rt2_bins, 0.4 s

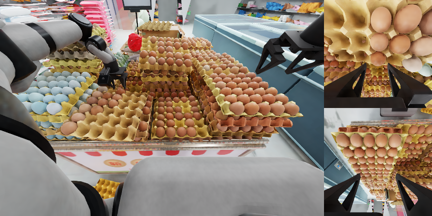R 361 -278 379, 30 0 -95, 0 100 0, 89. L 502 285 224, 1 0 -100, 4 100 0, 54. Base. Camera 64 60 526, 69 1 -73, 1 -100 -1

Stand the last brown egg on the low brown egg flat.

0 128 128 128 128 128 128 3 128 126 115 128 129 127 98 128 128 128
